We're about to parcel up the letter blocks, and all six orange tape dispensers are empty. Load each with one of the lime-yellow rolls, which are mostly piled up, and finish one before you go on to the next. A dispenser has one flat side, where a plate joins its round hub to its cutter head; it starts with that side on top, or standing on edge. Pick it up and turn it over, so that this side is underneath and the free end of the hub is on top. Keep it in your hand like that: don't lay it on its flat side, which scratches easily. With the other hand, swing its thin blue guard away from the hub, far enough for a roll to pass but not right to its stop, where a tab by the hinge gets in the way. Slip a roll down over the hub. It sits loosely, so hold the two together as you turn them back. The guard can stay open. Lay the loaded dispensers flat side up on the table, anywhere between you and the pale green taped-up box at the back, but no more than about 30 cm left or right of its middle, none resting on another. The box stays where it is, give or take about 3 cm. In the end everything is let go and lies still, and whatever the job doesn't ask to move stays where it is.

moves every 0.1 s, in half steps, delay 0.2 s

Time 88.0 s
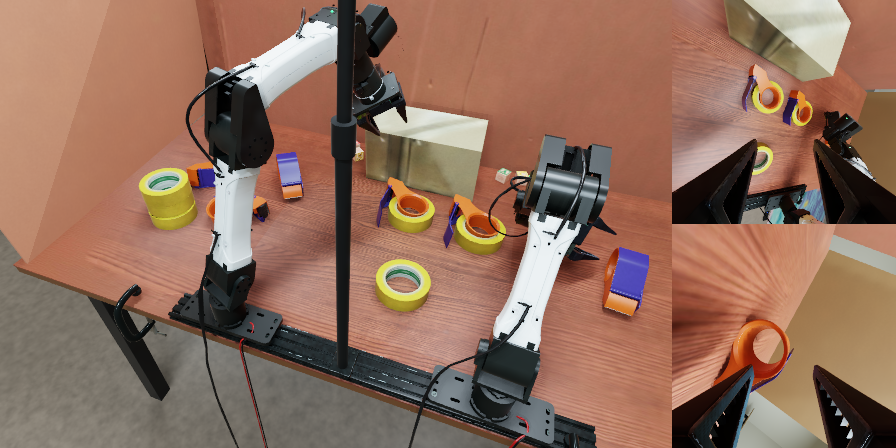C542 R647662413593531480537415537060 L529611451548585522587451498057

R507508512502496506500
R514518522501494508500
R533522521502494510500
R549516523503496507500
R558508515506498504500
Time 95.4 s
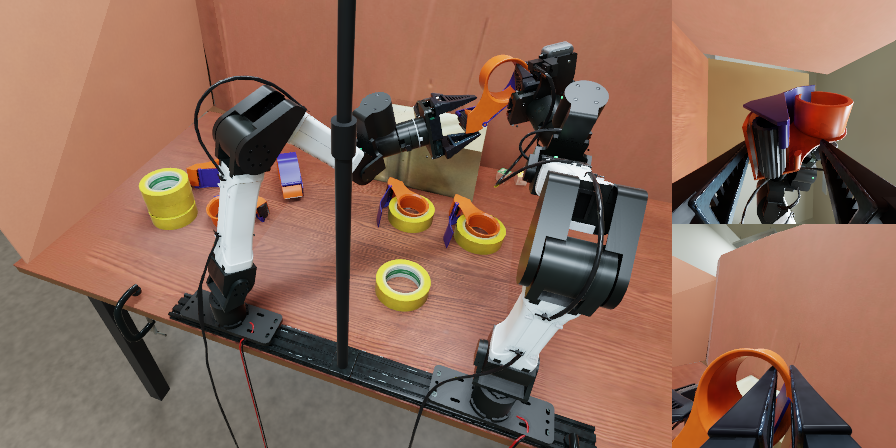C542 R583575441484472595597480510012 L567597434596473507472405512069

R501504502 L504510505
R501504502 L502510506
R501504502 L502510506
R501504502 L502510506
R501504502 L502508504
L502508504
L501506502
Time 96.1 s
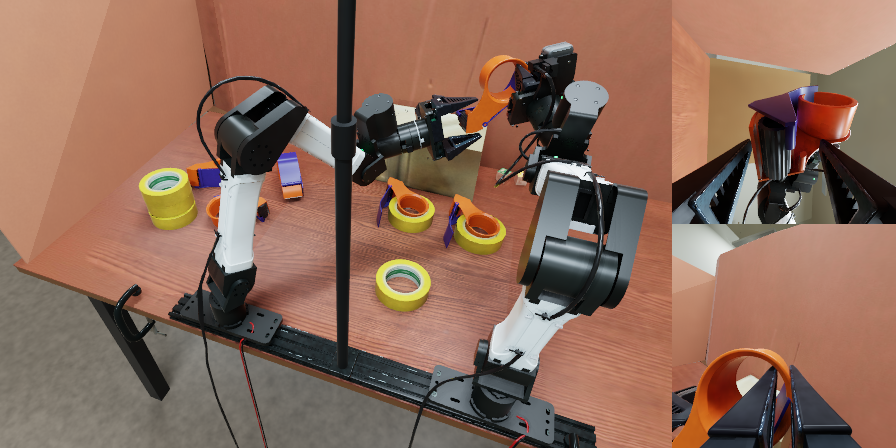C542 R583576441485472595598481510012 L568597434596473508473405513069

L501506502
L501504502
L501504502
L501504502
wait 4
L497490497
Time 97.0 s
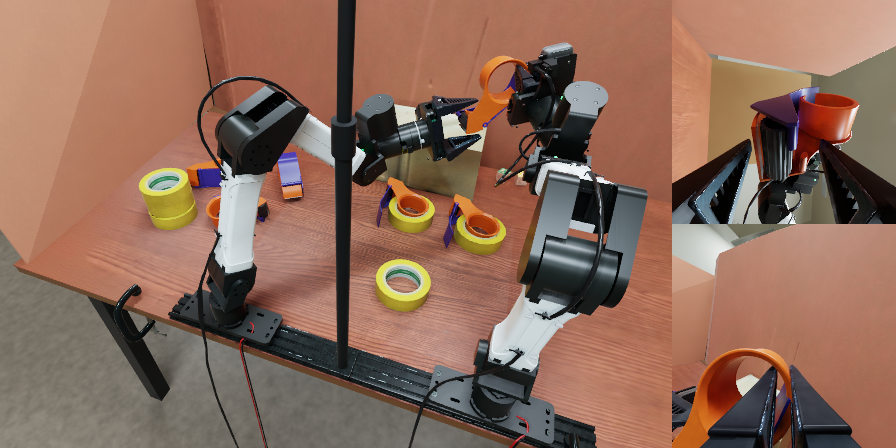C542 R583576442484472595598480510012 L568599435597475508474404514069

L495488498
L495488498
L496490495
L496492495503502501500
L496496500
L494500502502504506500
L493500505502502506500
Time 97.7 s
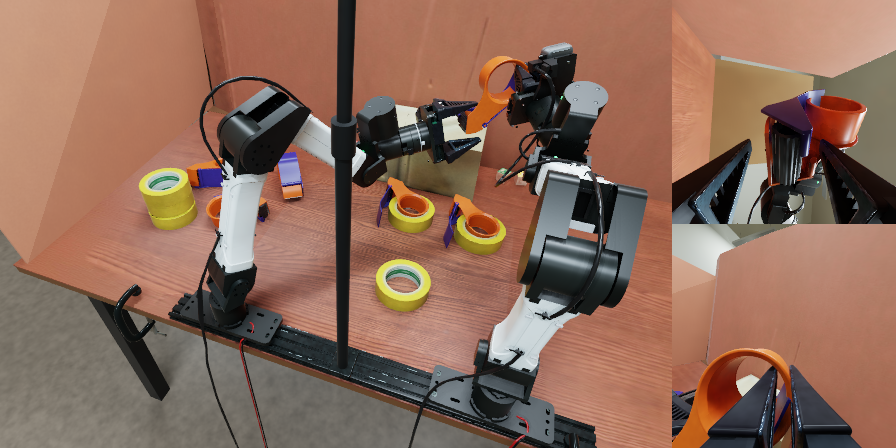C542 R583576442484472595598481511012 L568600435597476508475404514069

L493496505
L492488506
L493486505
L493486503
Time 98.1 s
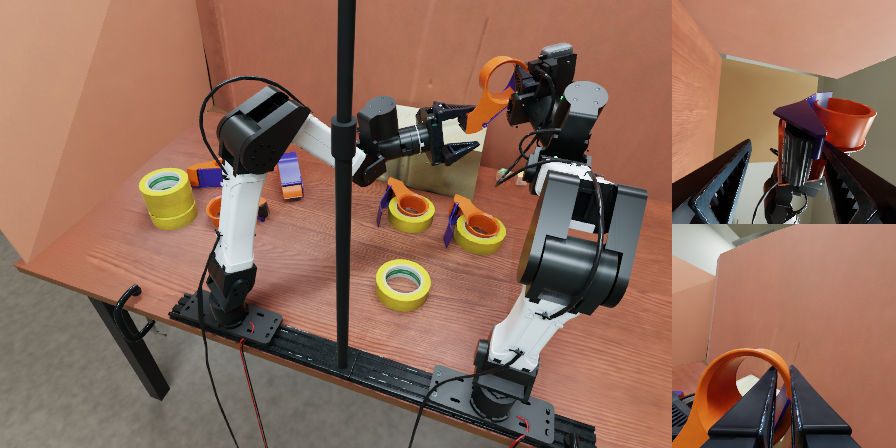C542 R583576442484472595598481511012 L568602435598479507478404516069

L494486502
L495486504
L494486502
L494486502
L496486502
L496486500
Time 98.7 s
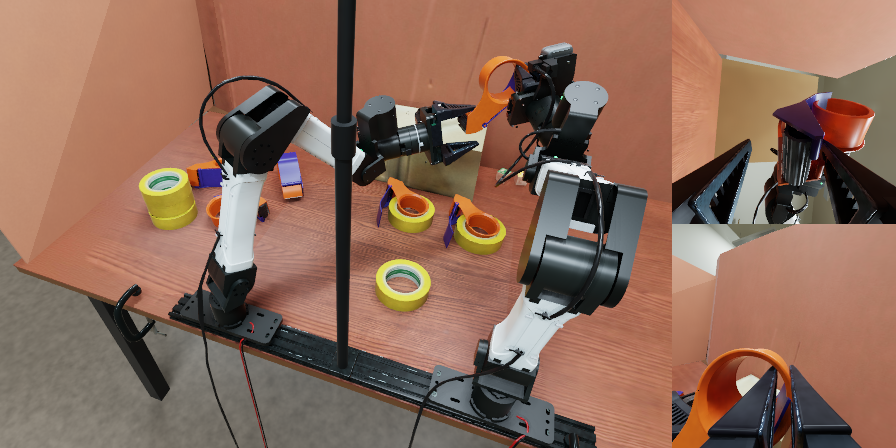C542 R583576442484472595598481511012 L568602436598479507479403515069

L497486499
L497490499
L497494499
hold
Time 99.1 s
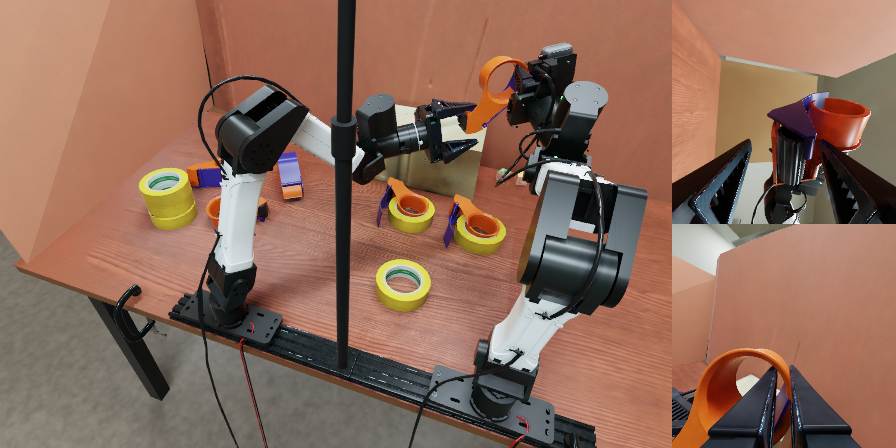C542 R583576442484472595598481511012 L568600436597479507478403514069

hold
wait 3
L497500499
L496498500498500501460
L494496500498500501460
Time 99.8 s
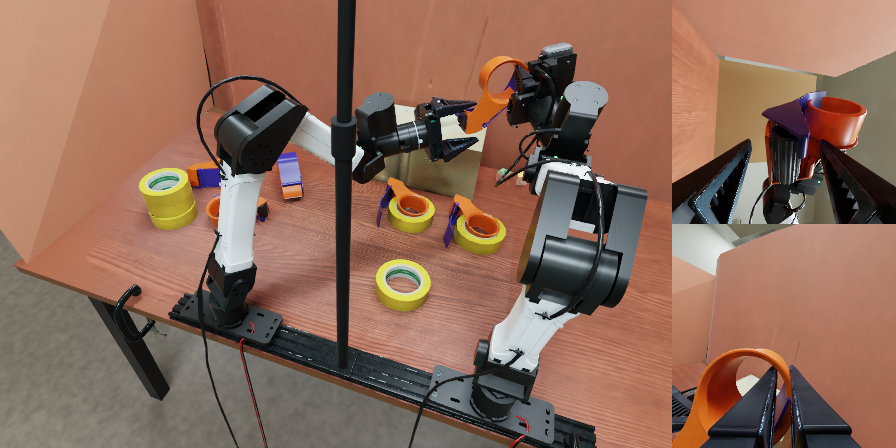C542 R583576442484472595598481511012 L568600436597478507477404513069

L494498500498500501460
L496502500498502501460
L496502500498502501460
L496502500498502501460
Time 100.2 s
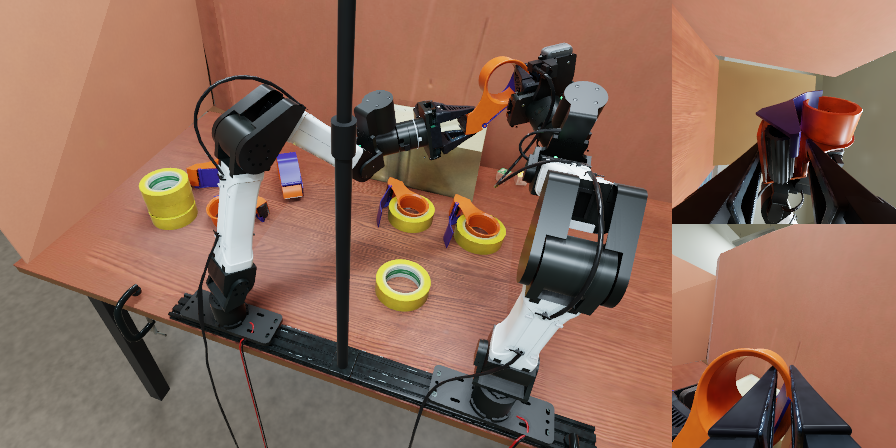C542 R583576442484472595598481511012 L567599436597478507477403513041

R499498498500500500522 L496504500
R499498498500500500522 L496502500
R505514496498500501516 L497502499
R510528492494500502500
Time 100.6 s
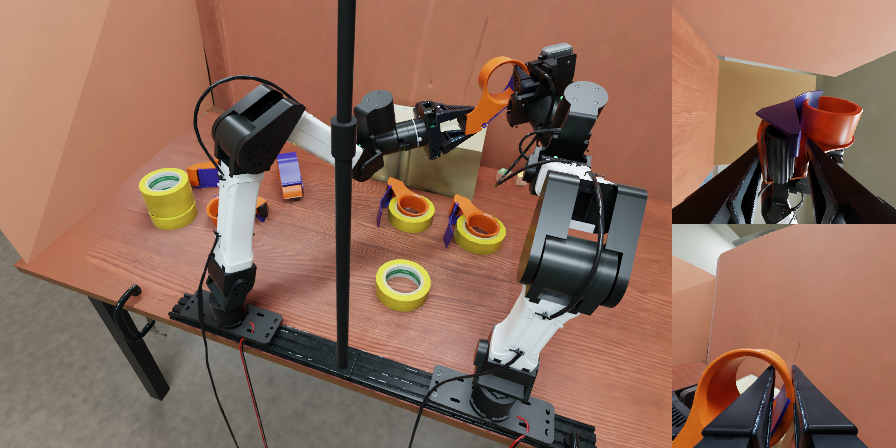C542 R583576441484472595598481511032 L567599437597479507478403513041

R510544472491498504500 L500500496500498500490
R510556452487496505500 L499500498
R525524440489506505500 L499508507518490501490
R537490439492516506500 L497516519536482502490
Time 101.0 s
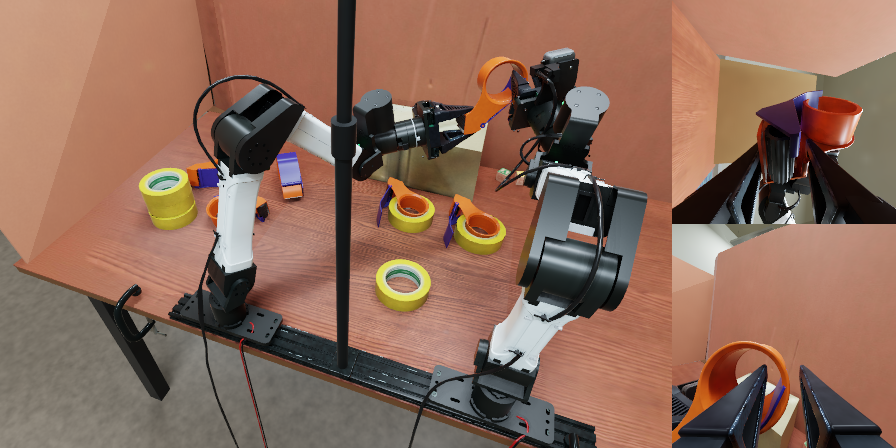C542 R585580438486474595598483509032 L566598436597479507478403514041

R539494475475520517500 L488538544565464505490
R537514511458520529500 L480556567588450509490
R531526533445524534500 L474588587603438522490
R525522533442528533500 L471620597607430533490
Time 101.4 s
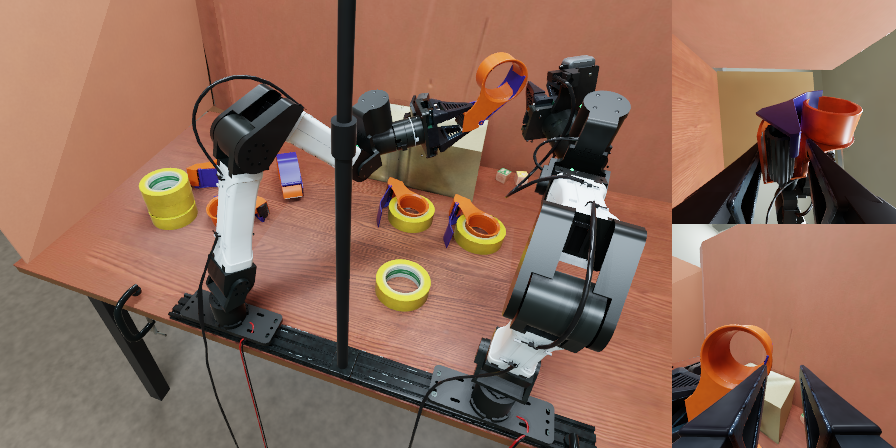C542 R590582432495490599600494504032 L564597439596473510475405485041

R502536530435524527500 L469634582613436546490
R489554524431520522500 L468636568616442555490
R476580515425516512500 L475632532621458562490
R470602511420514505500 L481630506623474566490
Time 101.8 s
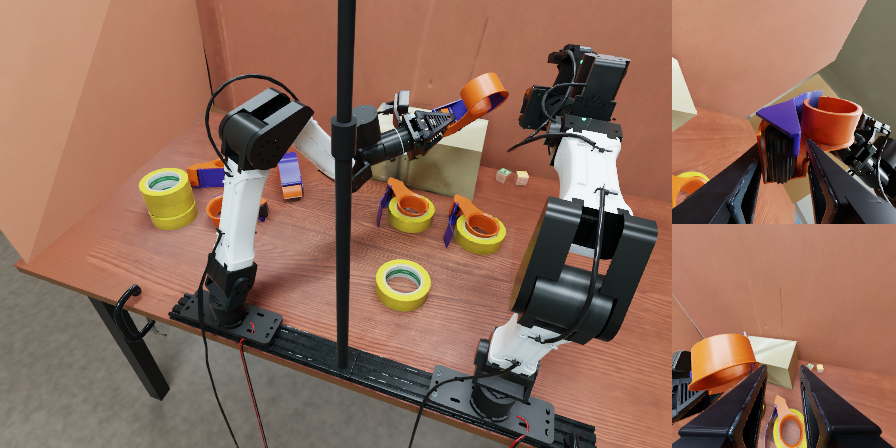C542 R589590435504532595599513492032 L558611451594479527502426433041

R461616495415506494500 L493626473613492563490
R455620480414498486500 L500622452603508559490
R452600468425490482500 L507604449576514546490
R453582465436484481500 L510586452553516532490
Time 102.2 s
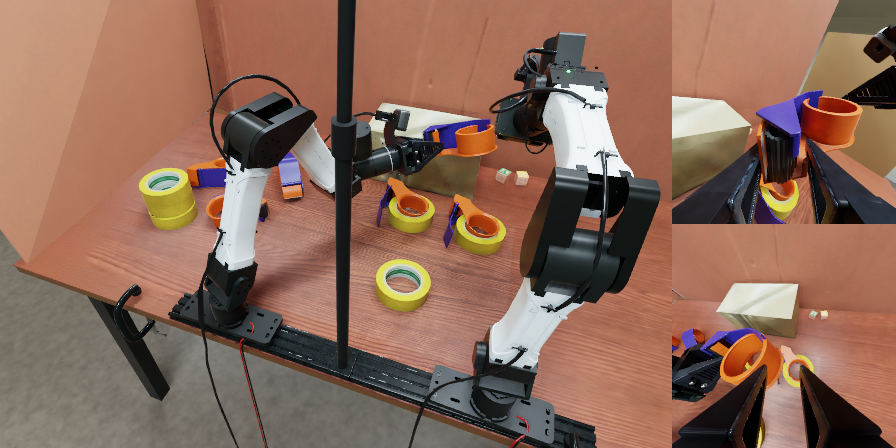C542 R579611430503580560598509484032 L555627448596492525524482405041

R468552476459484485500 L508564468528512521490
R481532491476486490500 L510556476513508516490
R493516499489492494500 L509550485505504511490
R496512502491492495500 L508546488500504511490
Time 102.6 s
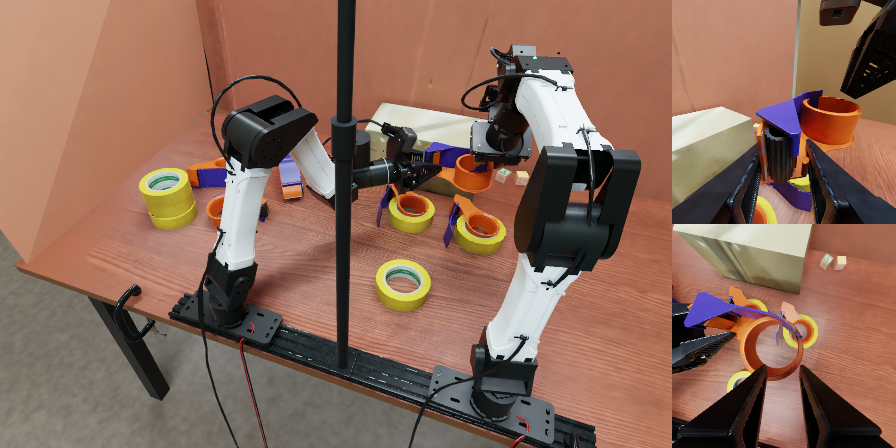C542 R573619425504591542599500488032 L555630445598496520520502402041

R497510503492494497500 L507546491498504510490
R494510502492494497500 L507546491495502509490
R495512504495494498500 L506540493494502507490
R495512504495494498500 L502526495495502504490
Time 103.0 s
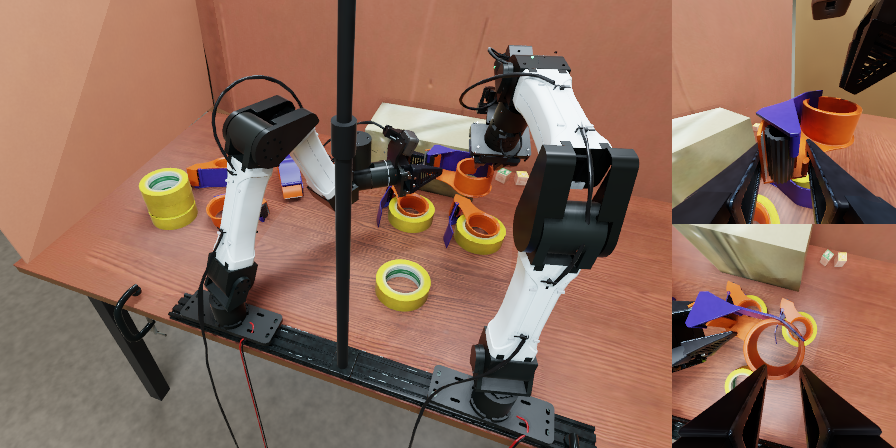C542 R573619425505591541599499489032 L556634444598499519519502402041

R497510503495494498500 L500508500
R496506502
hold
hold
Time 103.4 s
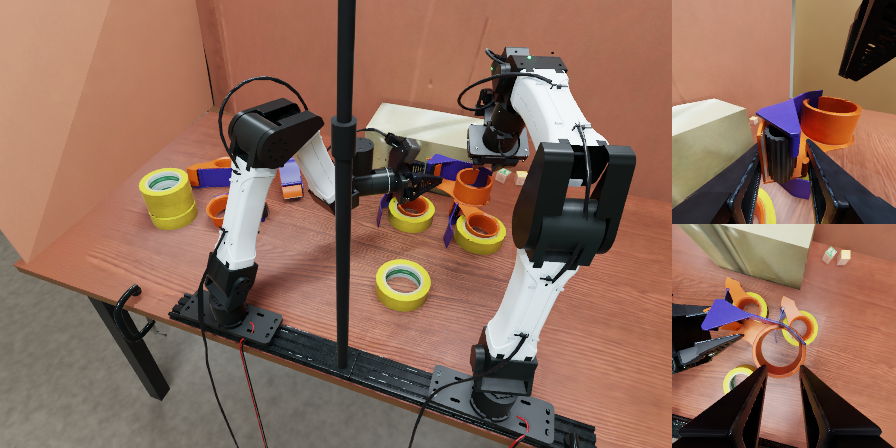C542 R573621425505592538600498491032 L556636443598500519519501402041

hold
hold
hold
R499498509500504500477
R499498518500506500477
